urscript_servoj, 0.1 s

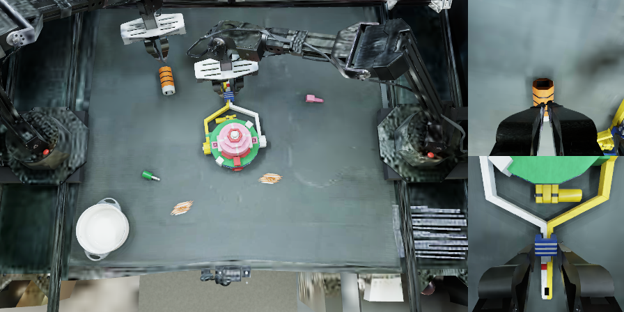R joints -21 39 -20 9 75 61, 138 10 41, -16 -3 -99, -12 99 -1, 24. L joints 45 15 16 -13 66 -50, 221 181 72, -23 -7 -97, 19 -98 2, 0. Camera -264 -1 990, 24 0 -97, -1 -100 0
servoj([-0.3654, 0.6824, -0.3438, 0.1555, 1.3014, 1.0567]) # right
rq_move(163) # right
servoj([0.7838, 0.2682, 0.2723, -0.2284, 1.1511, -0.8808]) # left
rq_move(255) # left

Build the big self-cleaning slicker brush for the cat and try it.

servoj([-0.3633, 0.6965, -0.3338, 0.1534, 1.2878, 1.0504]) # right
rq_move(255) # right
